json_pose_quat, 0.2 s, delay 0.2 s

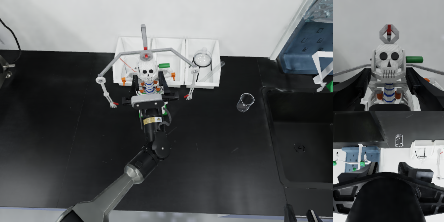R 209 -331 268, 85 -15 -50, 15 99 -3, 33. L 560 56 315, 97 16 21, 16 -99 -1, 59. Camera 170 -13 839, 47 2 -88, 4 -100 0
{"right": {"position": [0.209, -0.331, 0.268], "rotation": [0.498, 0.059, 0.864, -0.054], "gripper": 0.033}, "left": {"position": [0.560, 0.056, 0.315], "rotation": [0.067, -0.627, -0.046, -0.775], "gripper": 0.059}}

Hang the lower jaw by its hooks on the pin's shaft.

{"right": {"rotation": [0.498, 0.058, 0.863, -0.055], "gripper": 0.034}, "left": {"position": [0.562, 0.055, 0.302], "rotation": [0.068, -0.628, -0.047, -0.774], "gripper": 0.018}}
